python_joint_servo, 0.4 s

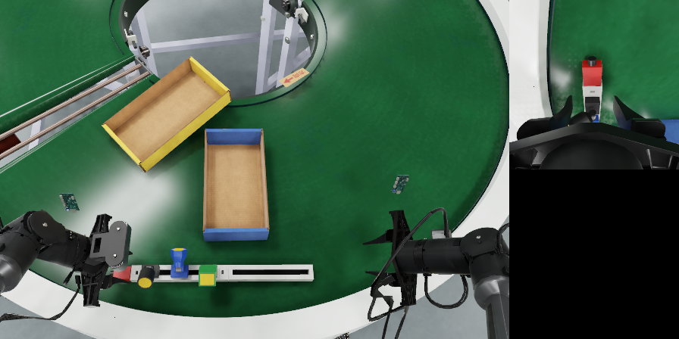R joints -28 75 -38 39 65 37, 219 -268 98, 23 51 -83, 95 5 30, 49. L joints 0 83 -40 -32 56 110, 218 208 59, 2 -43 -90, 100 0 2, 49. Camera -2 2 850, 48 -6 -88, -2 -100 5
right.servo_j([-0.486, 1.316, -0.658, 0.680, 1.136, 0.646])
right.gripper.move(0.049)
left.servo_j([0.000, 1.445, -0.694, -0.553, 0.986, 1.920])
left.gripper.move(0.049)

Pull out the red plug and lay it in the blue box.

right.servo_j([-0.243, 1.361, -0.541, 0.872, 1.009, 0.742])
right.gripper.move(0.050)
left.servo_j([0.005, 1.452, -0.708, -0.504, 1.004, 1.895])
left.gripper.move(0.050)
